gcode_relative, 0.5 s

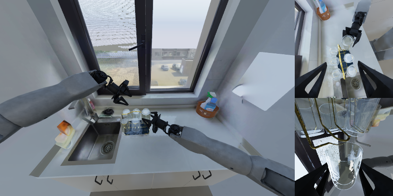R 565 66 219, 55 84 3, -84 55 3, 67. L 598 184 344, -2 -69 -72, -99 14 -10, 84. Base. Camera 152 60 674, 82 0 -58, 0 -100 0

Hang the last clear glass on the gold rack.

T1 G91 G1 X2.2 Y0.0 Z-1.5 A-0.3 B-1.4 C0.0 S57.2
T2 G91 G1 X0.0 Y0.0 Z0.0 A0.0 B0.0 C0.0 S84.9
